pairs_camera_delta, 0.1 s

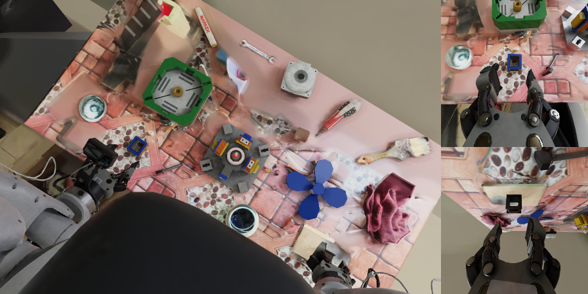R 244 249 965, 21 -21 96, -87 -49 8, 52. L -230 26 1038, 45 -59 67, 83 55 -8, 52. Camera 1078, 0 -15 -99

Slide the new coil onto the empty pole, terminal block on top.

R: position x=+0 y=+0 z=+0 rotation rx=-0.1 ry=-0.1 rz=+0.1 grip=+1 | L: position x=+7 y=-8 z=+10 rotation rx=-0.1 ry=-0.1 rz=+0.0 grip=+1
